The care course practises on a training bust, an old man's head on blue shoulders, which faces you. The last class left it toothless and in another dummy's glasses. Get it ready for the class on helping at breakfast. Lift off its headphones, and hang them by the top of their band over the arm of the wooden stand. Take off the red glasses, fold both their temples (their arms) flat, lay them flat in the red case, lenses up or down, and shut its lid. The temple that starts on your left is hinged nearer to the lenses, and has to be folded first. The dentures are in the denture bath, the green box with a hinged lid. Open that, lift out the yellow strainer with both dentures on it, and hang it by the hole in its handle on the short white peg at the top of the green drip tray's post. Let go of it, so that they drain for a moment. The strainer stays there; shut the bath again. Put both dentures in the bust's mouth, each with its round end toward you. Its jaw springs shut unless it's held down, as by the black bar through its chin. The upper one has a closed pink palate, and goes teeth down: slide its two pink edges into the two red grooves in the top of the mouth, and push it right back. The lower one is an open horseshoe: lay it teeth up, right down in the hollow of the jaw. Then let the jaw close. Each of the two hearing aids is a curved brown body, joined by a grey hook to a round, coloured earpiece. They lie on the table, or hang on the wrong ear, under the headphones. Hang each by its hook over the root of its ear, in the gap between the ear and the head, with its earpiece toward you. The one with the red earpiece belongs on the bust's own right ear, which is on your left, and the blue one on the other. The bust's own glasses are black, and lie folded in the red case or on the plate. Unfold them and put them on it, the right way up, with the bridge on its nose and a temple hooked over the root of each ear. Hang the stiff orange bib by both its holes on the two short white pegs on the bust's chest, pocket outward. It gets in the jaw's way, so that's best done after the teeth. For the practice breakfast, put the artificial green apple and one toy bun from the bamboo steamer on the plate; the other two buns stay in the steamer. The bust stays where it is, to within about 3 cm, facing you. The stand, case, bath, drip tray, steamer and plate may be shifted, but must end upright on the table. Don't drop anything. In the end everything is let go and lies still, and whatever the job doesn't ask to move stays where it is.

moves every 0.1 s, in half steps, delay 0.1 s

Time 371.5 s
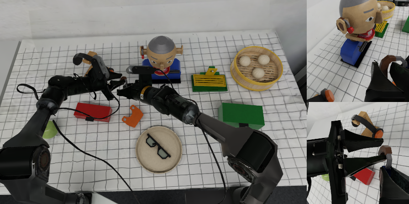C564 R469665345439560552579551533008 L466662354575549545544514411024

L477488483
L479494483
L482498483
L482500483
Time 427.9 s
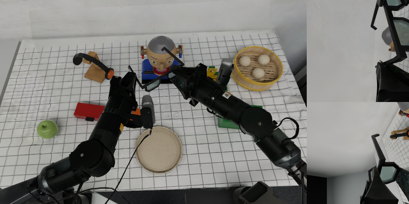C564 R509614327426512566503599485031 L484611323526516595502598483006

R512490503504506502490 L492486503506496501500
R511490501 L492488503
R510492503 L491490502
R507496502 L491492502
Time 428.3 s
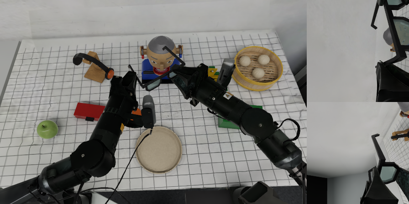C564 R510613327427511567502599486031 L484610323526514595502599485006

R505498504 L491496502
R505498504 L491496502
R504500502 L491498502
R502500503 L494498502
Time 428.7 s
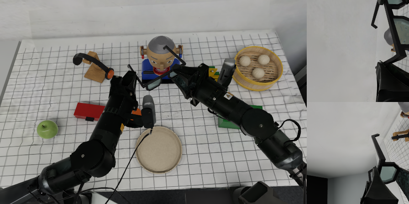C564 R510613327427511568502599486031 L484610323526514596502599485006

L494498502
L494498502
L496498501
L496498501
L496498501
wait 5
L498500501500500500520
